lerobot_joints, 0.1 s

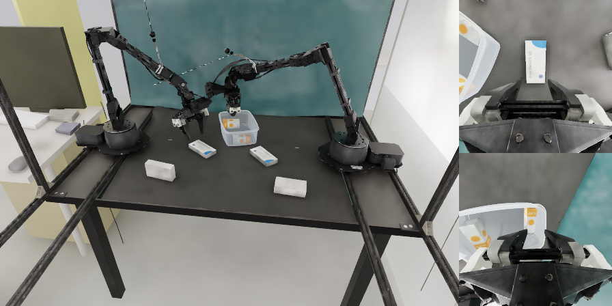R joints -18 30 -11 -19 61 -28, 218 20 93, 32 9 -94, 90 28 33, 39. L joints 18 -4 45 -24 41 74, 39 149 60, -21 -26 -94, -78 63 0, 62. Camera -985 -125 665, 83 11 -55, 13 -99 0
{"right_j1.pos": -17.8, "right_j2.pos": 30.4, "right_j3.pos": -11.2, "right_j4.pos": -18.8, "right_j5.pos": 61.3, "right_j6.pos": -27.8, "right_grip.pos": 61, "left_j1.pos": 17.8, "left_j2.pos": -3.7, "left_j3.pos": 44.6, "left_j4.pos": -23.9, "left_j5.pos": 40.5, "left_j6.pos": 74.1, "left_grip.pos": 99}

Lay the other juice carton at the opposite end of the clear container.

{"right_j1.pos": -19.8, "right_j2.pos": 27.6, "right_j3.pos": -2.7, "right_j4.pos": -16.2, "right_j5.pos": 48.4, "right_j6.pos": -28.0, "right_grip.pos": 62, "left_j1.pos": 17.8, "left_j2.pos": -3.7, "left_j3.pos": 44.6, "left_j4.pos": -23.9, "left_j5.pos": 40.5, "left_j6.pos": 74.1, "left_grip.pos": 100}
